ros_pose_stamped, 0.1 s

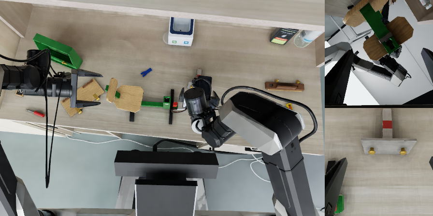R 398 -124 61, 75 -8 -66, -10 -99 0, 101. L 366 202 159, 8 -92 -38, 81 -17 57, 83. Camera 152 -2 830, 23 0 -97, 2 -100 0
right_pose: {position: {x: 0.3980, y: -0.1239, z: 0.0609}, orientation: {x: 0.910, y: -0.046, z: 0.412, w: 0.021}}
right_gripper: {position: 0.1010}
left_pose: {position: {x: 0.3656, y: 0.2021, z: 0.1591}, orientation: {x: 0.731, y: 0.398, z: -0.220, w: 0.509}}
left_gripper: {position: 0.0826}

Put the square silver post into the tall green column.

right_pose: {position: {x: 0.4005, y: -0.1249, z: 0.0561}, orientation: {x: 0.909, y: -0.055, z: 0.413, w: 0.023}}
right_gripper: {position: 0.1022}
left_pose: {position: {x: 0.3656, y: 0.2020, z: 0.1592}, orientation: {x: 0.731, y: 0.397, z: -0.220, w: 0.509}}
left_gripper: {position: 0.0811}
